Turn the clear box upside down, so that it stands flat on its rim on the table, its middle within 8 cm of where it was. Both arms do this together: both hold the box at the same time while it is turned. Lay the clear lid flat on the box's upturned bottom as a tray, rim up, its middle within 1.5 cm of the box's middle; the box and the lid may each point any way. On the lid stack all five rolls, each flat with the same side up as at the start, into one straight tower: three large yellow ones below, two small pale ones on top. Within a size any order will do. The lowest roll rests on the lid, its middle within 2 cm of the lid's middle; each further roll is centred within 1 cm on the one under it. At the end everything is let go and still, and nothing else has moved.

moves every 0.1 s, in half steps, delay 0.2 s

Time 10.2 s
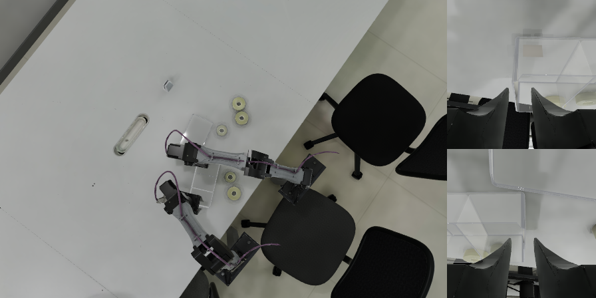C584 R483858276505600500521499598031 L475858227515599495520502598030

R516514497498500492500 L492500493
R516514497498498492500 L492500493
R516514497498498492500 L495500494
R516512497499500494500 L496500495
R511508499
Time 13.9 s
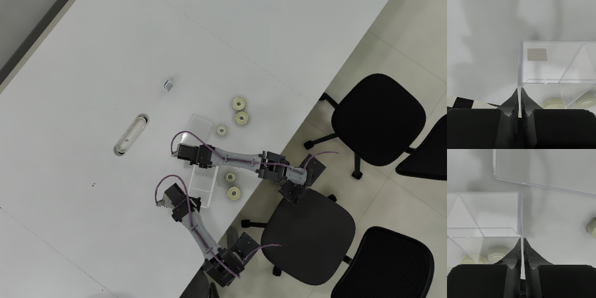C584 R484853277482598506522498597002 L472851226491600502521500598002

R513476505510510544499 L489474514512510552498
R513478505510510544499 L487476515512510552498
R513480505512510543499 L485478516512510552498
R512482503512510543499 L485480514513510551498
R511484504512510543499 L482480513514510553498
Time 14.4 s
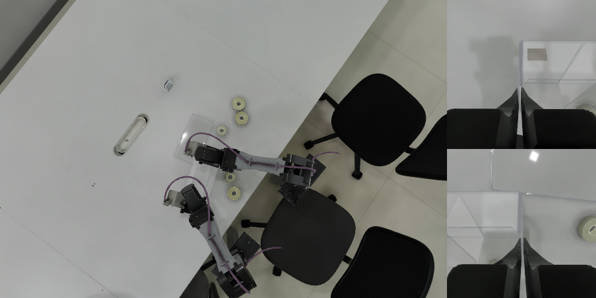C584 R485849280450585518530497595002 L470848230459590514528498596002

R511488499512510543499 L483482510512510554498
R511492495510508544499 L483484506511510555498
R510500493510508544499 L483488501511508555499
R509504491510506544499 L484492499511506555499
R507510488512504543499 L485496496510504553499
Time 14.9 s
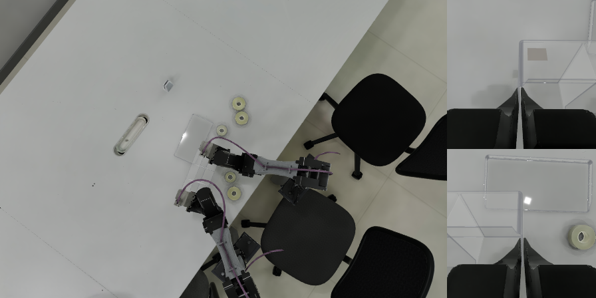C584 R485847284427560533538496593002 L467847235433569529536495593002

R509514487511504541499 L488500494510504553499
R507526481508500536499 L491510486507500548499
R506544480502498528499 L496526482501498539499
R507546477495496513499 L499524480493496523499
R508542479491496504499 L501520479489496514499
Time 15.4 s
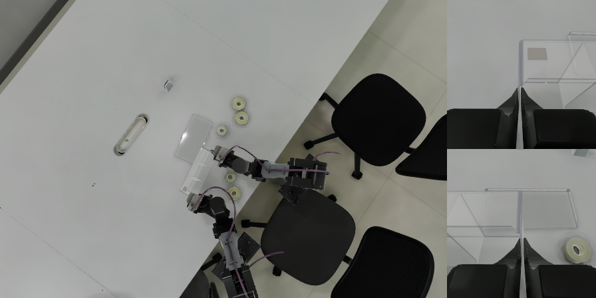C584 R485846286413525543544494590002 L465848238416535542542492590001

R506530480493496503499 L501510484490496511499
R507530481493496503499 L501512484492496511499
R509532482492496502499 L501514484492496511499
R507526483494496501499 L500510487491496509499
R509524482493496499514 L502510486490496507509
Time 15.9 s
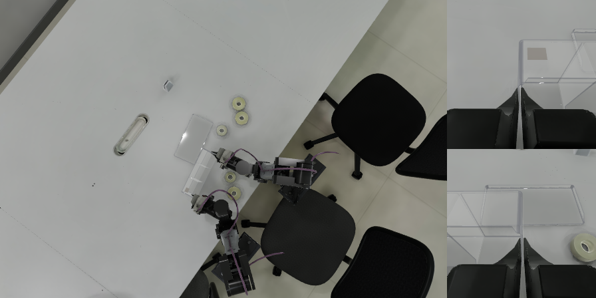C584 R486852285412520544544496590002 L466852237414530542543495590002

R511528481493496499505 L506514484491496504500
R511528481492496497500 L504512485491496504500
R511530490493498495500 L505510487493496503500
R508524489494498496500 L505504491
R509524491494498496500 L503504492
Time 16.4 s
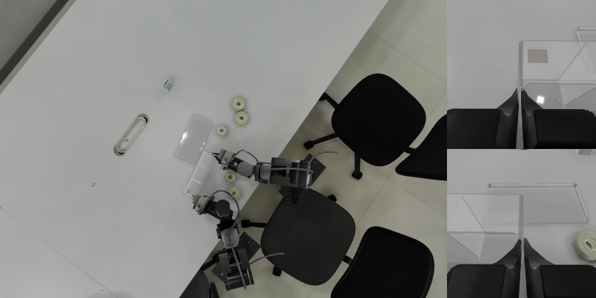C584 R487853283411518543543497590003 L466854236413528540541497591002

R509522491496498495500 L504504494
R509522491496498495500 L504502494
R507520492496498495500 L504502494
R505516493 L502502495
R505512496 L501502497
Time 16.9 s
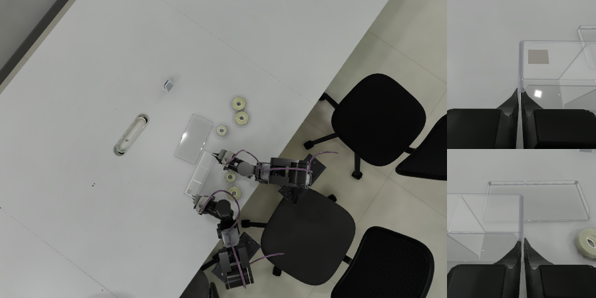C584 R487854283411519542543498590003 L466854235412528540541499591002

R503510496
R503508496
R504506498
R502504499
hold
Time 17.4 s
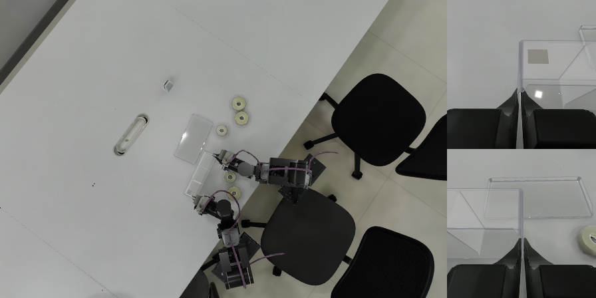C584 R488855282411520542542499591003 L466854235412527539540499592002

hold
R500500500500500500540 L502502499499502498540
R500500500500500500540 L502502499499502498540
R498496505501502502526 L501494506503502501527
R501494511501504502505 L498490510504500500505
R501494511 L497490508
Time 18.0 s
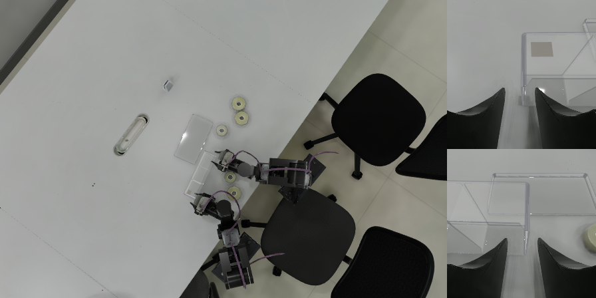C584 R488856281411522539540499592043 L467856234412529539541501591041

R500494509 L497490508
R500494509 L497490508
R500494509 L497490508
R505490506 L503486505
R512488501499504498500 L510484502504500498500
R528480493497502495500 L524478495502500495500
R537466489498502496500 L535472490503498492500
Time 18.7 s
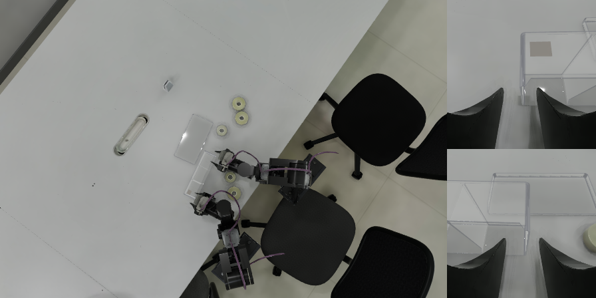C584 R488857281411523539540499592046 L467856234413530539541502591045

R541452483497500499500 L541462489507496492500
R542452477496498497500 L541454489512494492500
R536448478497486495500 L532448489507506492500
R527442483500474496500 L523442493505516491500
R515436486505452491507 L514438502496538491507
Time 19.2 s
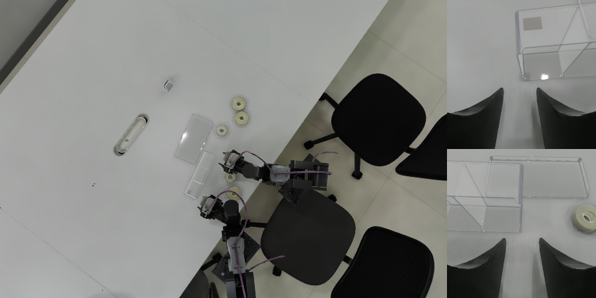C584 R498854279414533539540497592046 L476853229417540540546507589045

R506434488507434488507 L512440507486556489507
R488418484510420489507 L510442506477572489507
R472396478512408497500 L515444513473582491500
R465398477513402500507 L514450524473592491507
R462406481514400502505 L510454531473596491506
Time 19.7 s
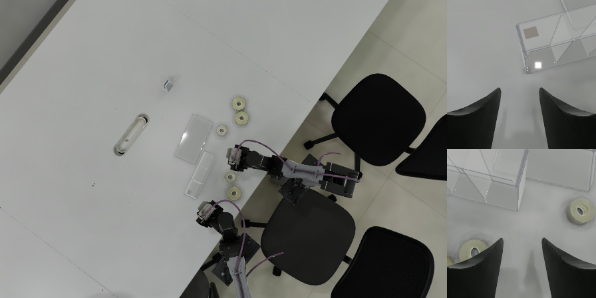C584 R505848279416551515515495599055 L477841225432550554565507576053

R449422487513400500511 L501464539473598491511
R441436493513402500509 L496472546476602492509
R433442503515402504513 L486474549480602490513
R430444511515404508509 L480472547483600493509
R426448517515406513512 L472468549488598494512
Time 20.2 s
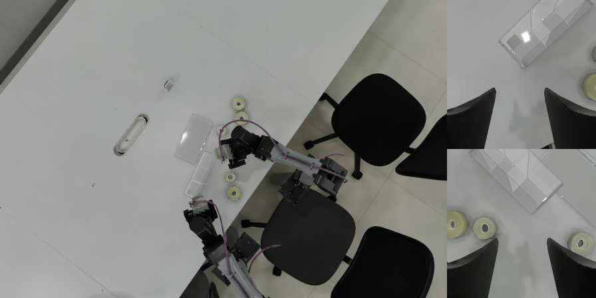C584 R501839278431566469461502592070 L474835226470571564594509534068

R424456521516410515508 L468470549494594496508
R428476521516418519508 L466490545497584499508
R433496518514426520500 L468506540501574502500
R450508511509444520500 L476516529502556504500
R459512502509458518500 L480518523504540503500
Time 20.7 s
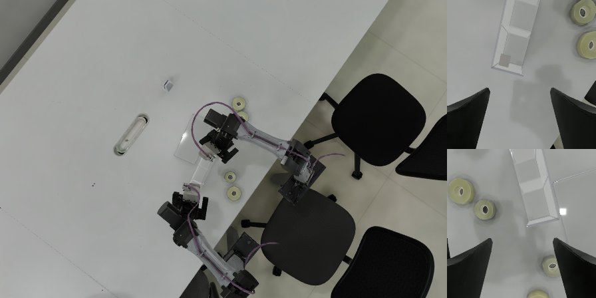C584 R493835281464573442421509560086 L469832232514582555598497480084

R474504497507472514500 L487510515505522502500
R480494494504482513500 L492506511507512501500
R484492494503490510500 L495502507506506499500
R486492493500492509500 L496502506505504497500
R486492493499494507500 L496502506505502496500
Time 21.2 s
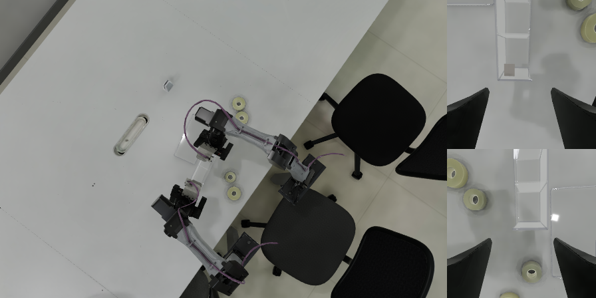C584 R489838283473573438410504544087 L467835234523583550592498461085

R486492493499494507500 L496502506505502496500
R489494492498496505500 L496502506
R494496492 L497500504
R496498495
R496498497
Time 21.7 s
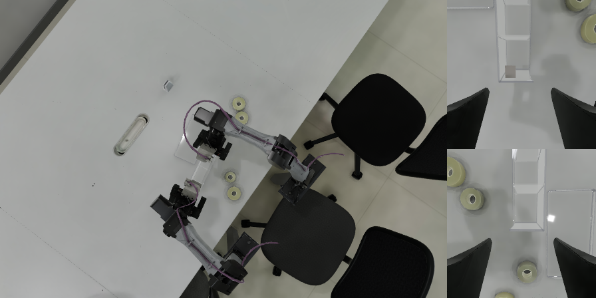C584 R487837283472573438409501542087 L467835235525582551591498460085

hold
hold
hold
hold
hold
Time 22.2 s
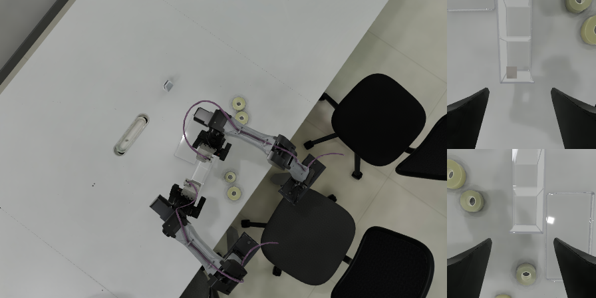C584 R487837282472572437409501541087 L466835235525582552591498459085

R491512491502500499494 L503516510500500500494
R485524483502502499494 L502528519500500500494
R483532475 L505536524
R497536475497504493500 L514538515496498495500
R507538481495506489500 L521540508493498495500
R511536490496506491500 L521540501493498495500
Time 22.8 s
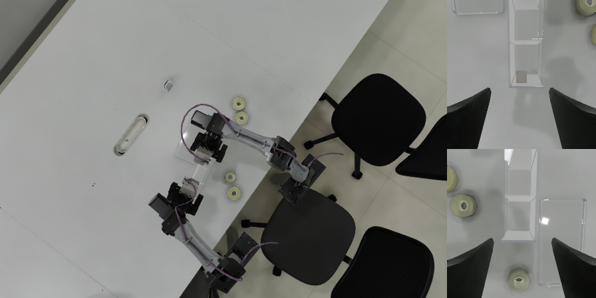C584 R483838280470572438408496540081 L464836238523581554591502459080

R512534492497504490500 L519538498493498495500
R511534490497504490500 L518538496493500495500
R509534491498504492500 L519538498494500496500
R512536492497504490500 L519538498494500496500
R514534493497504490500 L521534497494500496500
